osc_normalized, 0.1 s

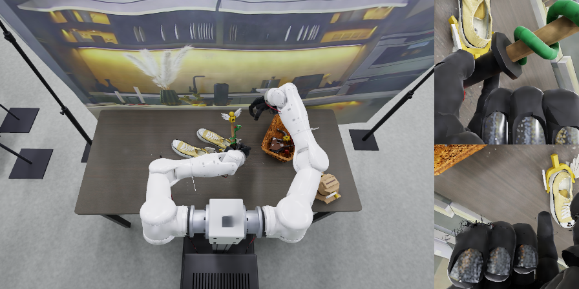R 566 -178 301, -53 36 -77, -85 -16 51, 27, tips 2 -138 203, 5 -168 194, 2 -128 109, 15 -127 98, 24 -125 89. L 445 -73 149, 41 52 -75, 58 -78 -23, 19, tips -10 145 189, -4 166 184, -18 123 105, -6 123 92, 0 126 80. Camera -151 42 1347, 47 -2 -88, 0 -100 2

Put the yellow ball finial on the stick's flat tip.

[0.000, 0.000, 0.000, 0.000, 0.000, 0.000, 0.35, 0.000, 0.000, 0.000, 0.000, 0.000, 0.000, 0.000, 0.000, 0.000, 0.000, 0.000, 0.000, 0.000, 0.000, 0.000, 0.007, 0.025, 0.019, -0.012, -0.001, 0.012, 1.00, 0.000, 0.000, 0.000, 0.000, 0.000, 0.000, 0.000, 0.000, 0.000, 0.000, 0.000, 0.000, 0.000, 0.000, 0.000]
